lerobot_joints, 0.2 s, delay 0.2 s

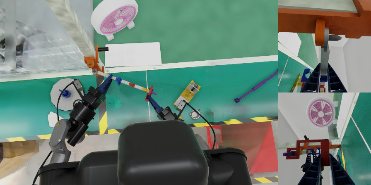R joints 24 -18 25 -90 19 -38 19, 275 -56 108, 83 56 -1, -2 1 -100, 18. L joints 14 27 -17 -102 -36 -29 -57, 365 103 182, 77 -63 -1, 6 6 100, 14. Camera 129 3 1147, 17 -1 -99, -8 -100 0
{"right_j1.pos": 23.8, "right_j2.pos": -18.5, "right_j3.pos": 24.5, "right_j4.pos": -90.4, "right_j5.pos": 18.6, "right_j6.pos": -37.6, "right_j7.pos": 18.6, "right_grip.pos": 18, "left_j1.pos": 13.7, "left_j2.pos": 27.3, "left_j3.pos": -16.9, "left_j4.pos": -102.0, "left_j5.pos": -36.3, "left_j6.pos": -29.3, "left_j7.pos": -57.2, "left_grip.pos": 14}

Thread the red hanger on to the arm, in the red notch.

{"right_j1.pos": 23.4, "right_j2.pos": -17.8, "right_j3.pos": 25.0, "right_j4.pos": -90.2, "right_j5.pos": 18.8, "right_j6.pos": -36.8, "right_j7.pos": 18.3, "right_grip.pos": 0, "left_j1.pos": 13.7, "left_j2.pos": 27.3, "left_j3.pos": -16.9, "left_j4.pos": -102.0, "left_j5.pos": -36.3, "left_j6.pos": -29.3, "left_j7.pos": -57.2, "left_grip.pos": 0}
